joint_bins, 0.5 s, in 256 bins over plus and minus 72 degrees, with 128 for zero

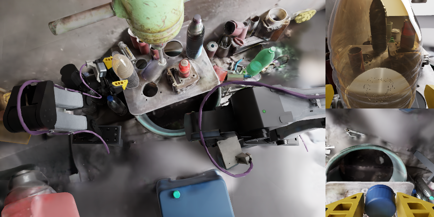R joints 98 86 94 -89 2 -109, -34 -89 250, 1 17 -99, -46 88 14, 29. L joints 8 82 6 62 72 16, 239 234 133, 42 -90 -8, -91 -42 -4, 92. Camera -126 -9 812, 29 10 -95, 2 -100 -9

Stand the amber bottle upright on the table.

128 128 128 128 128 128 50 120 134 129 134 122 125 255
